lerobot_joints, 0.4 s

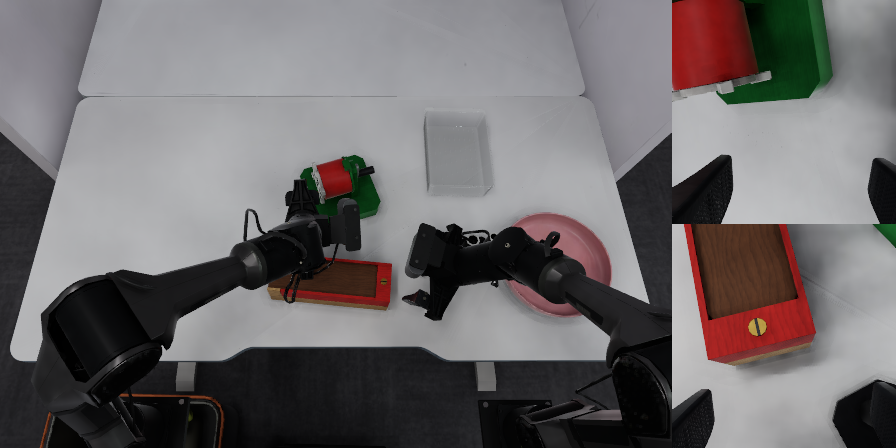R joints 16 90 -37 47 33 -95, 248 -143 91, 15 48 -86, 95 -31 -1, 86. L joints -47 108 -67 40 42 8, 335 52 118, 53 4 -85, -85 -6 -53, 73. Camera -4 -4 876, 41 0 -91, 0 -100 0
{"right_j1.pos": 16.3, "right_j2.pos": 90.2, "right_j3.pos": -36.7, "right_j4.pos": 46.8, "right_j5.pos": 32.9, "right_j6.pos": -95.2, "right_grip.pos": 86, "left_j1.pos": -47.4, "left_j2.pos": 108.4, "left_j3.pos": -67.5, "left_j4.pos": 39.7, "left_j5.pos": 41.6, "left_j6.pos": 8.3, "left_grip.pos": 73}

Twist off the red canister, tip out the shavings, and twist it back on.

{"right_j1.pos": 14.8, "right_j2.pos": 90.2, "right_j3.pos": -35.5, "right_j4.pos": 47.6, "right_j5.pos": 31.9, "right_j6.pos": -96.8, "right_grip.pos": 86, "left_j1.pos": -52.9, "left_j2.pos": 118.2, "left_j3.pos": -71.4, "left_j4.pos": 70.3, "left_j5.pos": 44.7, "left_j6.pos": -27.2, "left_grip.pos": 90}
